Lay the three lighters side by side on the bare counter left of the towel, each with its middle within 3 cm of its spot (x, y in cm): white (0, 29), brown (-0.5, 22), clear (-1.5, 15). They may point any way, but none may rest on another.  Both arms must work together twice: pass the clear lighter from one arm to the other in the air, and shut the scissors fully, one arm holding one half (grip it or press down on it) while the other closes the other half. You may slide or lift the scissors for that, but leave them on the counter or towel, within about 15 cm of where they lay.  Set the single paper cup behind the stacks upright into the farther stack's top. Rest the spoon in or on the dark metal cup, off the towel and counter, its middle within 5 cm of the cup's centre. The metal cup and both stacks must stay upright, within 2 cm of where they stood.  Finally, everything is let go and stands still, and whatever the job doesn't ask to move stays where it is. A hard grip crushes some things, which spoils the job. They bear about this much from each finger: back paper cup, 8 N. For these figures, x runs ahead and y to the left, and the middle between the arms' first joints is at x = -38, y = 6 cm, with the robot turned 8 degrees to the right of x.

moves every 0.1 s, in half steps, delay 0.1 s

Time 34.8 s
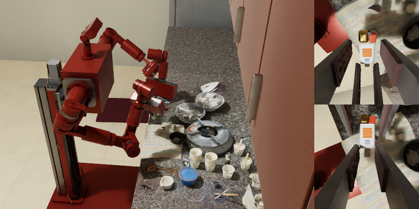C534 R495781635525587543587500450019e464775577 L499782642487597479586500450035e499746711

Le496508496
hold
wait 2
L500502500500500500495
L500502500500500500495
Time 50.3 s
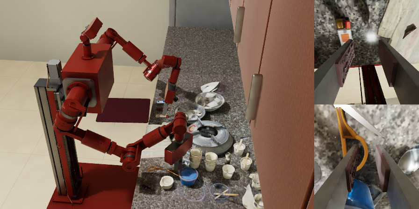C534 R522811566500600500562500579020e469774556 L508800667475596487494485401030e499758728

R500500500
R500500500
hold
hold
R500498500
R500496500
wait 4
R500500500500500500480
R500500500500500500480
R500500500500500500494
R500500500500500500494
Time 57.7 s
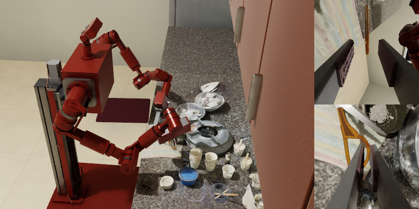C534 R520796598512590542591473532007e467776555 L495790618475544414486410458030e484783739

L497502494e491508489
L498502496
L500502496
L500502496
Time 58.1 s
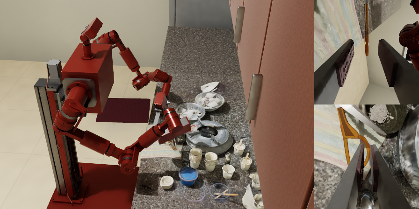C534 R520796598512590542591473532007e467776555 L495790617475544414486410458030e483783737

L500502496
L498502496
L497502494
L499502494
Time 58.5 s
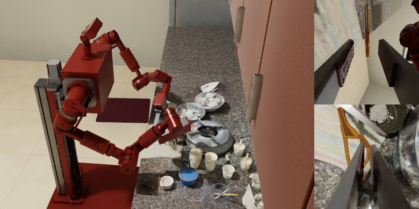C534 R520796598512590542591473532007e467776555 L495791616475544414486410458030e483784736

hold
L498502496
L498502496
hold
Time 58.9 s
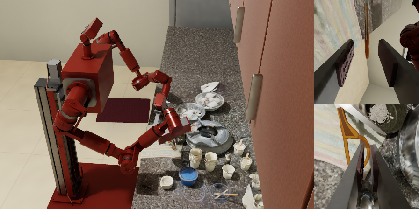C534 R520796598512590542591473532007e467776555 L494791615475544414486410458030e483784736

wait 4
L500500500500500502495
L502500500500498502495
L500500500500500500490
L500502500500500500490
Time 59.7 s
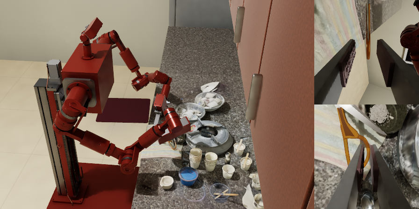C534 R520796598512590542591473532007e467776555 L494792615475544414487410458023e483784736

L500500500500500500490
L500500500500500500491
L500500500500500500493
L500500500500500500495
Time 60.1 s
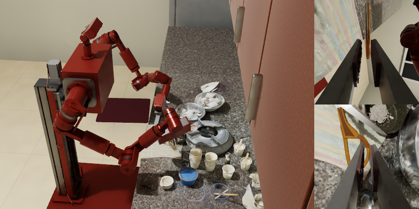C534 R520796598512590542591473532007e467776555 L494792615475544414487410458009e483784736

L500500500500500500495
hold
hold
hold
L500500500500500500505
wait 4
R493502495501516506494
R489506489503532512494
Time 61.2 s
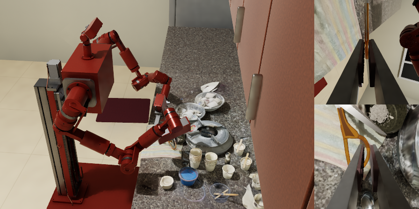C534 R520797598512590542592474529007e467777555 L494791615475544414487410458004e483784736

R485508490506534515494
R483508490506532515494
R483508490504532516494
R483508492504534516494
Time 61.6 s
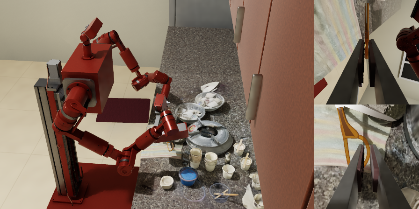C534 R517798595513590542599484504007e464780557 L495792615475544414487410458004e483784736

R481506494506534515494
R481506494506532515494
R481506496504532516494
R480504498504534516494
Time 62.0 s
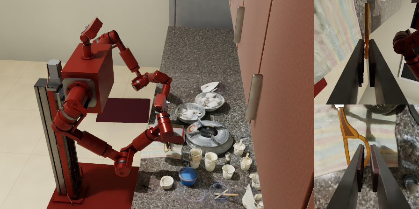C534 R513799594513590542598496478007e461782560 L495792615475544414487410458004e483784736

R480504498506534515494
R480504500506534515494
R478502502506534515494
R478502504506532515494e488510503
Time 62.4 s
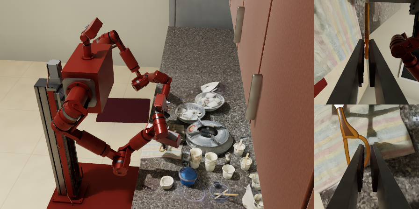C534 R507800593513590541586510451007e458784563 L495792615475544414487410458004e483784736

R480502504504532516494e490508499
R480502504504532516494
R481500506506534515494
R481500508506534515494
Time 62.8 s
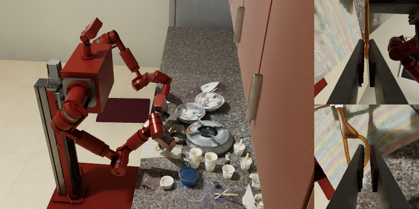C534 R503800594513590541569522431007e456786566 L495792615475544414487410458004e483784736

R481498510506532515494
R481498512504532516494e493506505
R483498512504534516494e492506501
R485498512506532513494
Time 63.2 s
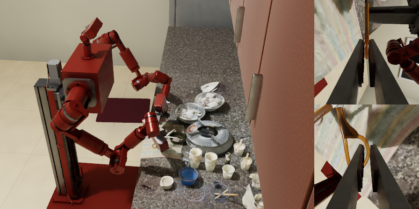C534 R500800596512590541548531418007e454787569 L495792615475544414487410458004e483784736

R485496514506534515494
R485496514504532516494
R491498509503518508494e499504492
R493496509503516508494e500504486
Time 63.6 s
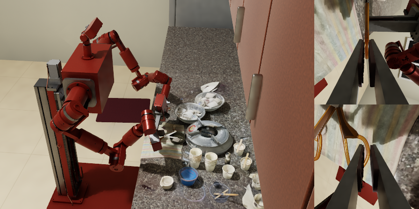C534 R497799599513590541524538411007e453787573 L495792615475544414487410458004e483784736

R493496511503520510494
R493496511503522510494
R493496509503520508494
R495496509503518508494e503502490
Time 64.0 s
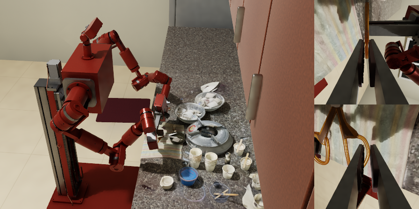C534 R495799601513590541509541409007e453787573 L495792615475544414487410458004e483784736

R495498511503516510494e504502481
R497498506501512506494
R497496506501514506494
R497498508503514506494
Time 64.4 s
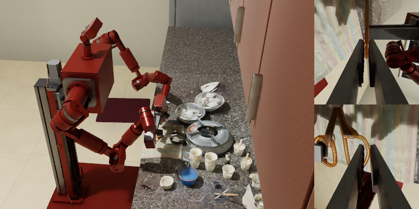C534 R494798603512590542495542410007e453787573 L495792615475544414487410458004e483784736

R499498506503512506494e504502483
R499498506501510506494e507502475
R498498504500508502494
R498498504502508504494
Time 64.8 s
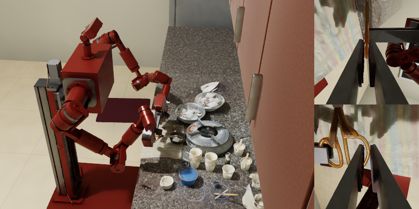C534 R494798604513590541485543411007e453787571 L495792615475544414487410458004e483784736

R498498504500506504494
R498498502500508502494e506500479
R498498502502508504494e507502473
R500498502500506502494
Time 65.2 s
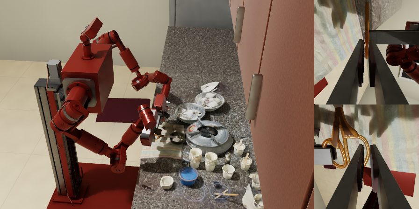C534 R493797605513590542478544413007e453787571 L494792615475544414487410458004e483784736

R500498504500506502494
R500498504500508504494
R500498504500510504494e508498481
R499498506502510504494e507500475
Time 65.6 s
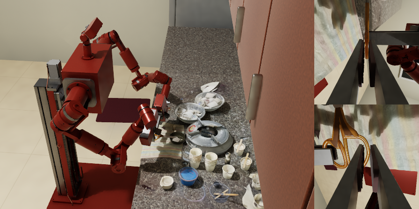C534 R493797606513590541474543414007e454787569 L495792615475544414487410458004e483784736

hold
hold
hold
hold
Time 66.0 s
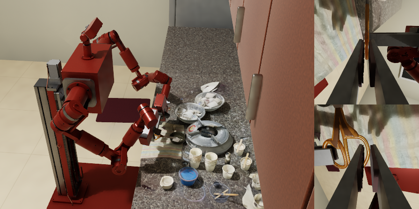C534 R493797606513590541470543415007e455787567 L495792615475544414487410458004e483784736

L500500500500500500526
L500500500500500500526
L500500500500500500512
hold
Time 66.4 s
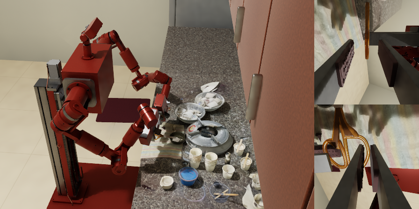C534 R493797606513590541470543415007e455787567 L495792615475544414487410458030e483784736

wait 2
L507480529
L517458560
L524452572
L522452572
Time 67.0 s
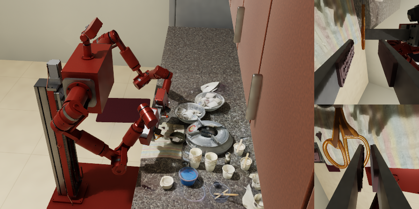C534 R493797606513590541470543415007e455787567 L497784625475544414487410458030e485781743

L520452570
L522452570
L522450570
L520450570
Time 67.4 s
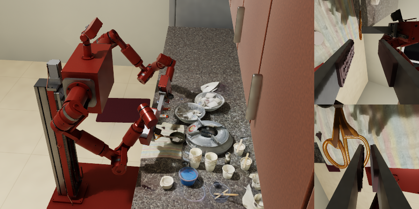C534 R493797606513590541470543415007e455787567 L501775639475544414487410458030e489777753

L520452570
L522452572
L513472541
L503494508e504490514
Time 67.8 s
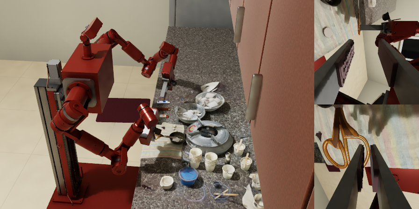C534 R493797606513590541470543415007e455787567 L505765653475544414488410458030e491771762

Le501494508
hold
hold
hold
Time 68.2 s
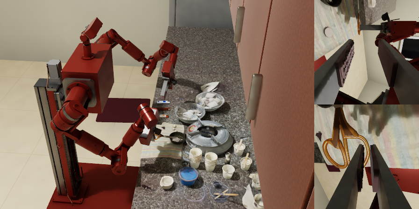C534 R493797606513590541470543415007e455787566 L505765653475544414487410458030e492770764

R503500494498496498494e505498489
R509504475489488493494e514494462
R514510450480480486494e522490429
R516514426472472483494e527484400
R511520404466468488494e527472380
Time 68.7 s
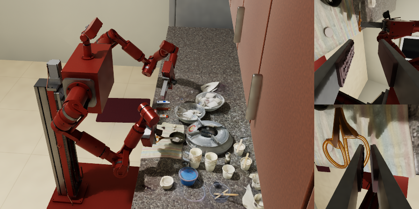C534 R495798599515593534484536408007e458785556 L505765653475544414487410458030e492770764

R503524387465468494494e519462367
R490526374466470502494e508452362
R477526370467476510494e497446367
R468520375473482513494e486446381
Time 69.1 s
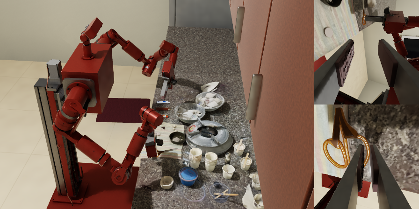C534 R493804572510599510510509401007e461776526 L505765653475544414487410458030e492770764

R463514391482488516494e477452402
R467510419488494515494e478462428
R478504452493496509494e485478459
R492500483e494492485
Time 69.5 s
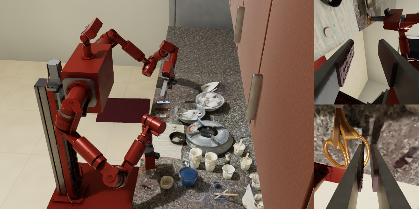C534 R486806554500600500516500401007e458768510 L505765653475544414487410458030e492770764

R500500496
hold
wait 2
R500504500
R500508500
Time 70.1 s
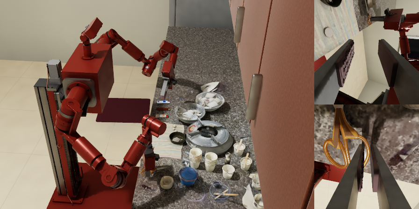C534 R486806554500600500516500401007e457767508 L505765653475544414487410458030e492770764

R500508500
R500508500e494522515
R500508500e494524519
R498508502
